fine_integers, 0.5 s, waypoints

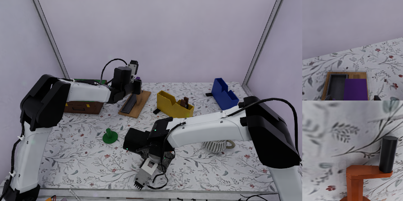R 185 -6 53, 38 0 -92, 49 85 21, 48. L 559 98 152, 89 -27 -37, -29 -96 -1, 41. Camera -166 -6 654, 76 3 -65, 3 -100 -2
18527,-564,5298,7670,26540,1559,4810,55864,9801,15153,24468,-3755,16618,4137

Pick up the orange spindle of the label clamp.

20566,-645,2079,7659,26392,1869,4902,49788,13862,19094,24593,-2387,15765,4784
